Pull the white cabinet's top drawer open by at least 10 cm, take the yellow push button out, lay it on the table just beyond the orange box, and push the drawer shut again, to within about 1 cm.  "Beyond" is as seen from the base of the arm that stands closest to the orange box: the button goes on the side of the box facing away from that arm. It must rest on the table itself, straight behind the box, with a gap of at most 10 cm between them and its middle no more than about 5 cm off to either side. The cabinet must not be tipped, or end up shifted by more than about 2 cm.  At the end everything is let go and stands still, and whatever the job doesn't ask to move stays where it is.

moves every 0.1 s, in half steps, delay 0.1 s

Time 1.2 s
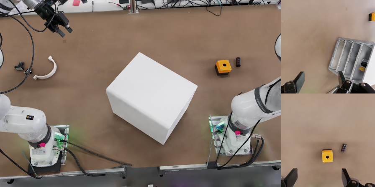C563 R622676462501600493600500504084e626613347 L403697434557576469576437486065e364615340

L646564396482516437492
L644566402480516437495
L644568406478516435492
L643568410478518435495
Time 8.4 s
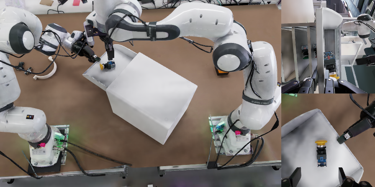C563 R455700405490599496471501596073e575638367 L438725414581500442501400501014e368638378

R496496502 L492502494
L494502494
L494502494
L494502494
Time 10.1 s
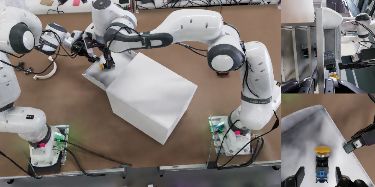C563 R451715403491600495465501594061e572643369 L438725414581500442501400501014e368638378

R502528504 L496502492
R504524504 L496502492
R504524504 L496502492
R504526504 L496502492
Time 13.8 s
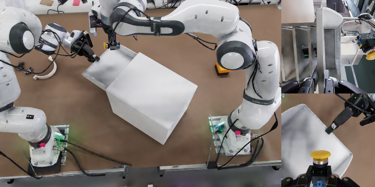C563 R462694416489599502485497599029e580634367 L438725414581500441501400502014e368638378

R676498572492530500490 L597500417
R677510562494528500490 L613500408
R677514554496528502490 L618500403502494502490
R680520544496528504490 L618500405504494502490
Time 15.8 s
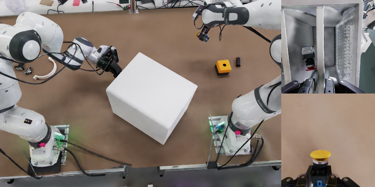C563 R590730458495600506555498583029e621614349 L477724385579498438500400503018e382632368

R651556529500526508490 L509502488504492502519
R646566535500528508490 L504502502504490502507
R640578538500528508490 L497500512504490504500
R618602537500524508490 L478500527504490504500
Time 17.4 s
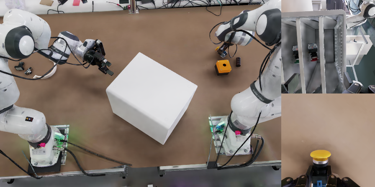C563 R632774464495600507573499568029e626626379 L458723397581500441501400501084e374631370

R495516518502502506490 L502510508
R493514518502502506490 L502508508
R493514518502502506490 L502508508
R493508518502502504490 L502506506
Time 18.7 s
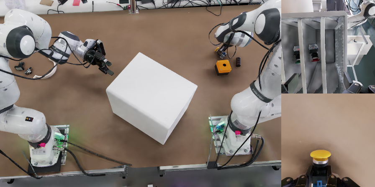C563 R632777465495600507573499568029e626627381 L458724398581500441501400502084e375632371

R493504512
R495504510
R498504508
R498504508
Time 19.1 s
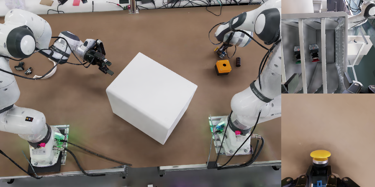C563 R632777465494599508573499568029e626627381 L458725398581500441501400502084e375632371

R498504508
R498504506
R498504504
R498504504
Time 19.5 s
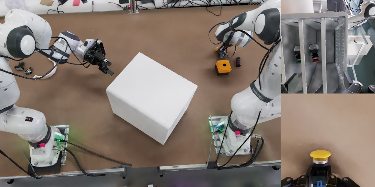C563 R632777466494599508574499568029e626627381 L458725398581500441501400502084e375632371

R498504504
R498504504498500502525
R498504504498500502525
R498504504498500502525
R500504502498500500518
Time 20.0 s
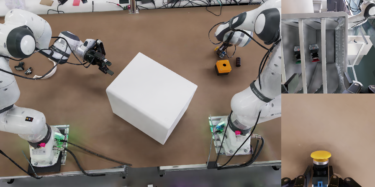C563 R631777466493599508574500568047e626628382 L458725398581500441501400502084e375632371

R502500498498500500507
R502496496
R502494494
R502492494
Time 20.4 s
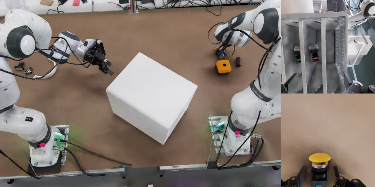C563 R631778467493599508574500568054e626629383 L458725398581500441501400502084e375632371

R502492494
R502492494
R502492494
R502492492
R502482492
R502470492
R502438492
R503406490
R503368486
R503342482
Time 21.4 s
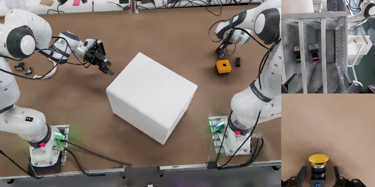C563 R631773469492599508573500568054e626627380 L458725398581500441501400502084e375632371

R503340478498500498522
R503348474498502496522
R506386472498502496529
R506418472496502494517
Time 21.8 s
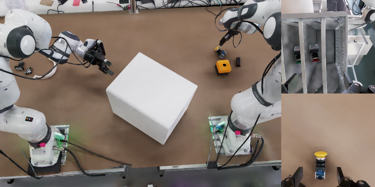C563 R631753470490599509573501568071e626620368 L458725398581500441501400502084e375632371

R508456472496502494508
R507478474494502494500
R509490477494502494500
R509492477496502494500
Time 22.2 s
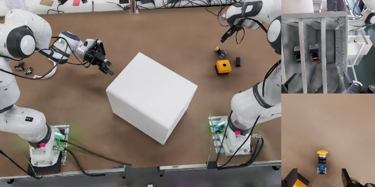C563 R630746469490599509573501568083e627617363 L458725398581500441501400502084e375632371

R509492478496502492500
R509490478496502492500
R509490478496502494500
R509490478496502494500
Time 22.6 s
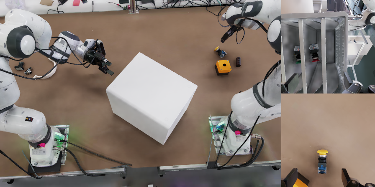C563 R630746469490599509573501568083e627617363 L458725398581500441501400502084e375632371

R509490478496502494500
R509490478496502494500
R509490478496502494500
R509490478496502494500
R507490480498502494500
R503490484
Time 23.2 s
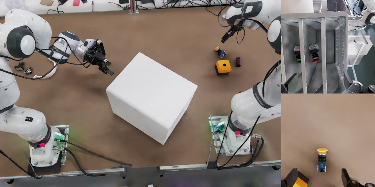C563 R631746468492599508573501568083e627617363 L458725398581500441501400502084e375632371

R499492486
R499496488
R501498490
R500498492
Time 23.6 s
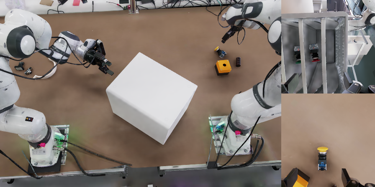C563 R631745467493599508574500568083e627617361 L458725398581500441501400502084e375632371

R500498492
R500498492
R500498492
R500498492
R500496492
R500496494
R500496496
hold
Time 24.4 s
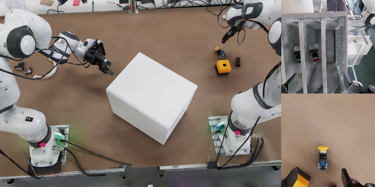C563 R631745466493599508574500568084e627617361 L458725398581500441501400502084e375632371

hold
hold
hold
hold
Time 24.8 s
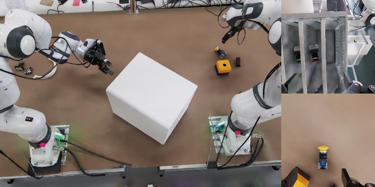C563 R631745466493599508574500568084e627617360 L458725398581500441501400502084e375632371

hold
hold
hold
hold
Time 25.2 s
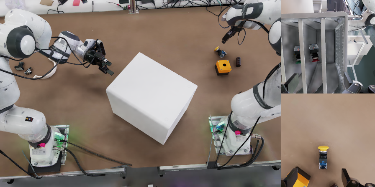C563 R631745466493599508574500568084e627616360 L458725398581500441501400502084e375632371

hold
hold
hold
hold
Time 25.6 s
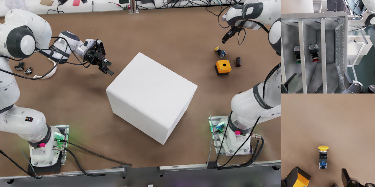C563 R631745466493599508574500568084e627616360 L458725398581500441501400502084e375632371

done
